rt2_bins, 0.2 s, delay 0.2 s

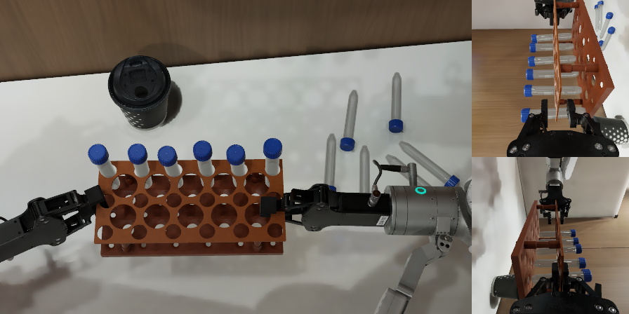R 496 -33 197, 12 99 1, 0 -1 100, 4. L 520 171 200, 35 -94 0, 0 0 -100, 25. Camera 208 35 970, 42 -4 -91, -10 -100 0

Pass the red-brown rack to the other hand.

0 128 128 128 128 128 128 255 129 125 128 128 128 128 162
